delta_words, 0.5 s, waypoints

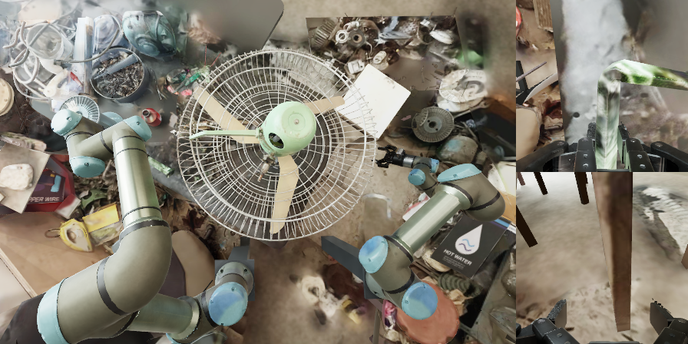R 736 1439 261, -69 64 34, 54 14 83, 87. L -449 937 154, 27 95 -15, 50 0 87, 25. Camera 1006, 1 99 10, 100 -1 0

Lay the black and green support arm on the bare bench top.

R left 6 down 100 away 36 tipaway 8 ccw 8 tipright 2 open 1 L left 1 tipaway 0 close 25
